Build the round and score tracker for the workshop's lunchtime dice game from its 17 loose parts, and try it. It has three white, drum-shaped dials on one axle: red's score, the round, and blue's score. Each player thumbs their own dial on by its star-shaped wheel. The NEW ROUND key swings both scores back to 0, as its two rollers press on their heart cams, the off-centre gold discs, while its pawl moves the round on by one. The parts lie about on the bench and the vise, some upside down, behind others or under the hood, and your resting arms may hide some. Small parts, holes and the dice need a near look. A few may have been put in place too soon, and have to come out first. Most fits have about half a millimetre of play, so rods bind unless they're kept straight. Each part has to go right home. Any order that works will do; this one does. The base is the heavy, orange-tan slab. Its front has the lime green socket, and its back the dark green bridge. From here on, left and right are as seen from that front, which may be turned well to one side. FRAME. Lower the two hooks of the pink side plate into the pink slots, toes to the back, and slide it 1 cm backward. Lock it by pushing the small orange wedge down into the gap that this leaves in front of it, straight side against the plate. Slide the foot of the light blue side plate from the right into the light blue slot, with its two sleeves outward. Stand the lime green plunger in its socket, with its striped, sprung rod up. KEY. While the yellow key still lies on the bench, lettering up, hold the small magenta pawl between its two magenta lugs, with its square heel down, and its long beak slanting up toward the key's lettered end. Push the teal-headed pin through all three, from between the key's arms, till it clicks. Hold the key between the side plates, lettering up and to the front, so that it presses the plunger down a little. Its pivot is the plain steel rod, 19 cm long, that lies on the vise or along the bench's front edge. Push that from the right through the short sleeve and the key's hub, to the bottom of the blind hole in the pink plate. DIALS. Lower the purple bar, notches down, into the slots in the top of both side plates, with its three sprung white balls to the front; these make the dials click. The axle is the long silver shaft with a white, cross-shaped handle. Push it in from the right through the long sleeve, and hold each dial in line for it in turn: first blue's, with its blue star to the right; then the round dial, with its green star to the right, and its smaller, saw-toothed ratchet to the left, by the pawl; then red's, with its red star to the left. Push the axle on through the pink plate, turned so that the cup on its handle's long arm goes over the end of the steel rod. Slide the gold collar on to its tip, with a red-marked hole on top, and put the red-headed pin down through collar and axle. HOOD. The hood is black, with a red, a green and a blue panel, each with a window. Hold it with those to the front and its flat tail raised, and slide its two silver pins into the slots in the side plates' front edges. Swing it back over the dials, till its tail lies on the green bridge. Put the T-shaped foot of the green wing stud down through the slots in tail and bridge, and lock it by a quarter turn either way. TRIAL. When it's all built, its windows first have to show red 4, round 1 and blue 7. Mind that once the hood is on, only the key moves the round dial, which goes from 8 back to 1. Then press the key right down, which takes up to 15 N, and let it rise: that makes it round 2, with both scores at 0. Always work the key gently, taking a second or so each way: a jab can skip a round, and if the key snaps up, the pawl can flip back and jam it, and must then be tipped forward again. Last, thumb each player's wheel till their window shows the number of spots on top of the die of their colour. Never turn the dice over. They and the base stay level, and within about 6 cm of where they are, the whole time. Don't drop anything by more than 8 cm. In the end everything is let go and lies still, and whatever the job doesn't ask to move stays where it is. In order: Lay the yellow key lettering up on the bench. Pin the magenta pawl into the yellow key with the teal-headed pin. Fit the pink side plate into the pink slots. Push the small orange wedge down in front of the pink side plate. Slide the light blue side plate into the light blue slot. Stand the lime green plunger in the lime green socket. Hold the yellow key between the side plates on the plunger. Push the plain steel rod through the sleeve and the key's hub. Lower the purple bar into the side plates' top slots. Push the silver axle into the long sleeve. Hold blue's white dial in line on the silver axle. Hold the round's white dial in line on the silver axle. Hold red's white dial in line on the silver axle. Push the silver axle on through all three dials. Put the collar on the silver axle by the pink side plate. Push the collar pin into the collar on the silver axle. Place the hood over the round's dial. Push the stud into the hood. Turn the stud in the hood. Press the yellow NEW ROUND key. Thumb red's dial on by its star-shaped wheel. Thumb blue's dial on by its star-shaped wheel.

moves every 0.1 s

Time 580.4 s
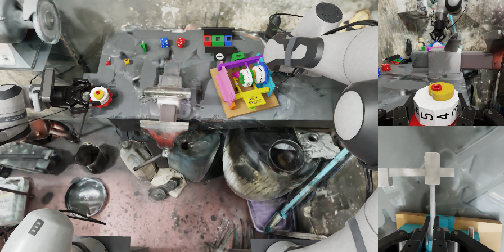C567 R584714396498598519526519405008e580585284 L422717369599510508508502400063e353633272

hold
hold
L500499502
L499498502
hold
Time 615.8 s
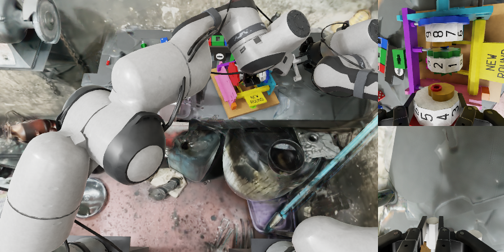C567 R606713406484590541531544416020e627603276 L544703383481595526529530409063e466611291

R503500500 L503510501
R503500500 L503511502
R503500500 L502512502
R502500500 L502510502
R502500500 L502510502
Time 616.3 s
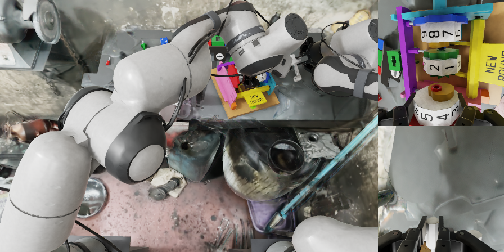C567 R607713406484590541531543415020e627603276 L545706383481595525529530409063e467612291

L501510502
L501508502
L501506502
L502504502
L502502502
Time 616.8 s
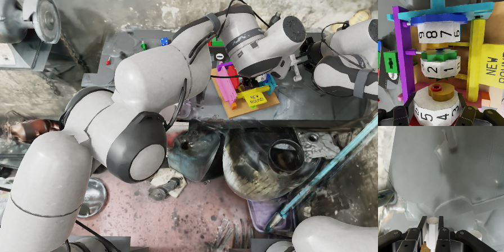C567 R607713406484590541531544415020e628603276 L545708383482595525529530409063e467613292

L501502501
hold
hold
L498498499
L498496499
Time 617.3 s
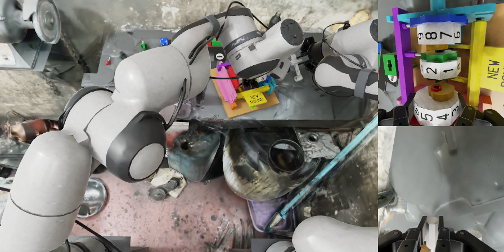C567 R607713406484590541531544416020e628604276 L545709383483595527529531409063e466613292

R498499499 L498496499
R498499499 L499496499
R498499499 L499497498
R498499499 L499499498
R498500499 L499500499
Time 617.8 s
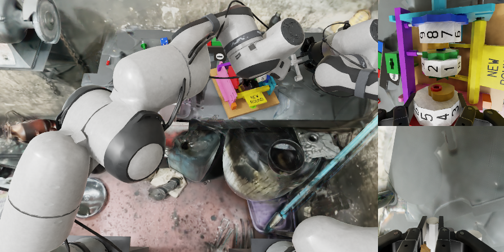C567 R607713406484590541531544416020e628604276 L545708383483595527529531409063e466612291

R498500499
R498500499
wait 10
L501502500
L501503500
L501505500
L501506500500501501490
L501508500
L501510500
L501511501
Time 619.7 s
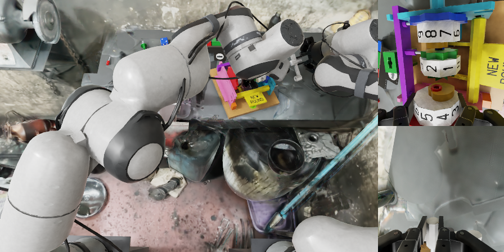C567 R607713406484590541531544416020e628604276 L544709383483595527529531409063e466612292

L502512501
L502513502
L503513502
L503511503
L503508503
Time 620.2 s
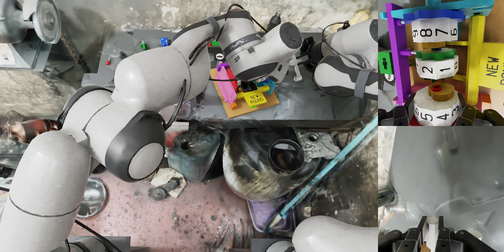C567 R607713406484590541531544416020e628604276 L544711382482595526528531409063e466612292

L503507503
L503507503
L503507503
L502507503
L502507503
L502507503
L500500500
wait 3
R501500501 L501500501
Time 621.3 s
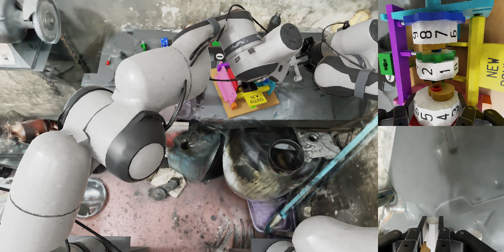C567 R607713406484590541531544416020e628603275 L545711383482595527528531409063e466613292

L502499502
R502500501 L502500502
R502499501 L502502502
R502499501 L502503502
R502500501 L502504503
R502499501 L502506502
R502499501 L501507502
R502499501 L501507502
R502500501 L501507502
R502500501 L501507502
R502500501 L501507502
L501507502
L501507502
L501507502
L501507502
L501504502
L501501502
L501500502
L502498502
L502495502
L502494502
L503493502
L503494502
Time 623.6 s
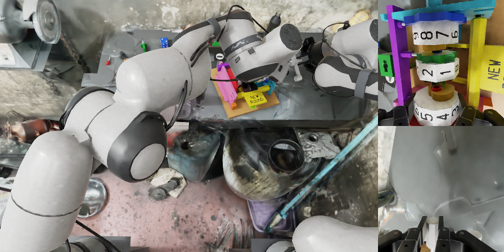C567 R607713406484590541531544415020e628603275 L545711383483595528528532409063e467613292

L503496501
L502497501
L502498501
L502498501
L502498501
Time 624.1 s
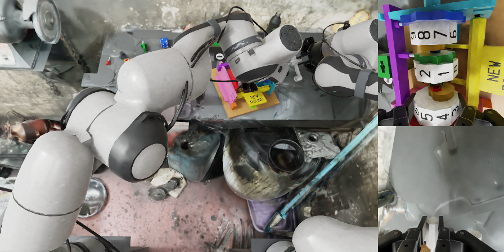C567 R607713406484590541531544415020e628603275 L545713383483595527528531409063e467614292

L501498501
L501498502
L501497502
L501496502
L501494502
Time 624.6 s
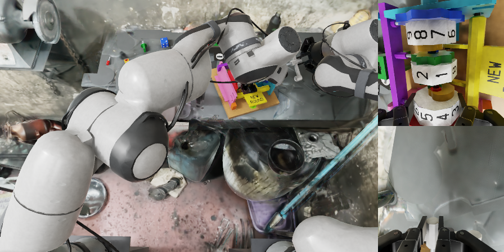C567 R607713406484590541531544416020e628603275 L545714383483595527528531409063e467615292

L501493502
L501493501
L501495500
L500496499
L500496499
L500496499
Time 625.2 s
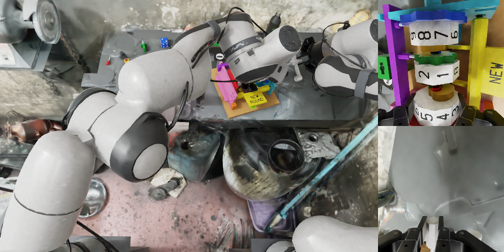C567 R607713406484590541531544416020e628603275 L545713384483595527528531409063e467615292

L500497499
L500497499
L500498499
hold
hold
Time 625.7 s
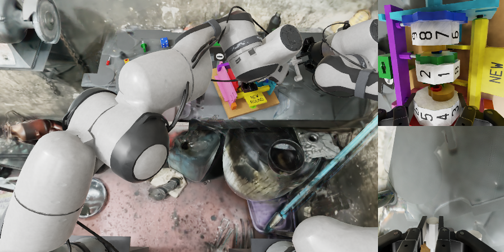C567 R607713406484590541531544416020e628604275 L545713384482595527528532409063e467615292

hold
L499499498
L498499498
L497500498
L496501497
L496503497
L496505497
L496507497
L496509497
L496512498
L496514498
L496515500
L496516502
L496515504
L496514505
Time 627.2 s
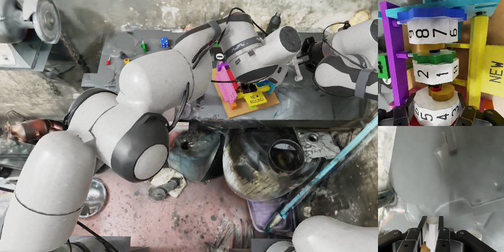C567 R608713406484590541531544416020e628604275 L545714383482595527528531409063e467615292

L497512505
L497512506
L497511505
R498500500 L497511505
R498500500 L497511505
R497500500 L497511505
R497500500 L497511504
R497500499 L498508503
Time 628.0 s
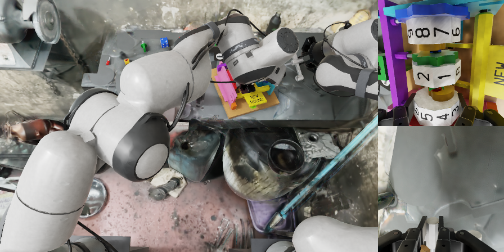C567 R609713407485590541531544416020e628604275 L544717385482595527528532409063e467616293

R496500499 L499504502
R495500499
R495500499
R496500499 L501498500
R496500499 L501498499
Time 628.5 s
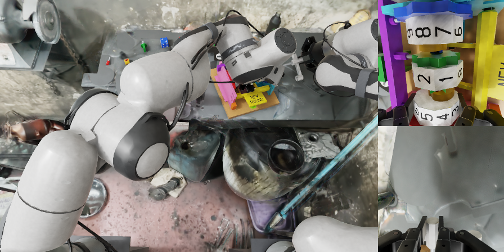C567 R608713407485590541531544416020e628604276 L544718385482595527528531409063e467617293

R496500499 L501499498
R496500499 L501499498
R497500499 L501499498
R497500499 L501499498
R498500499
R498500499
R498500499
R498500499
R498500499
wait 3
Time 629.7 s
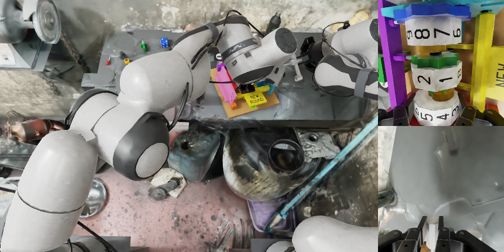C567 R607713406484590541531544416020e628604276 L544717385483595527528531409063e467617293

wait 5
R500499499
R498499498
R496499497
R494499496
R493499496
R493498496
R494498496
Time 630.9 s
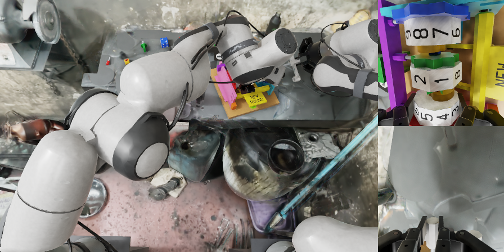C567 R606714406483590540531543415020e628603276 L544717385483595527528531409063e467617293

R492498496
R491498496
R490498495
R489498495
R488498495
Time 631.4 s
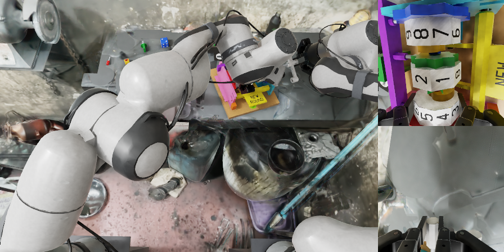C567 R603714405483590540530543415020e627603276 L544717385483595527528531409063e467617293

R488498496
R489498496
R492498497
R492498497
R492498498
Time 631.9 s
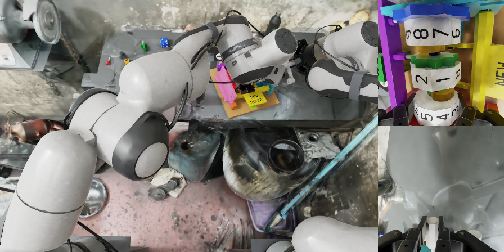C567 R600714403482590539530543415021e626601276 L544717385483595527528531409063e467617293

R495498498
R494498498
R493498498502500498490
R494498499502500498490
R495498499502500498490
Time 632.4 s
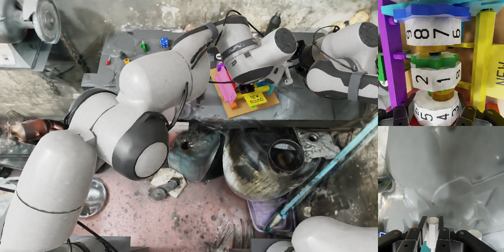C567 R598714403482590539529543415020e626601276 L544717385482595527528531409063e467617293

R496498500502500497490
R497498500502499497490
R497498500502499497490
R498498500502499498490
R498498500
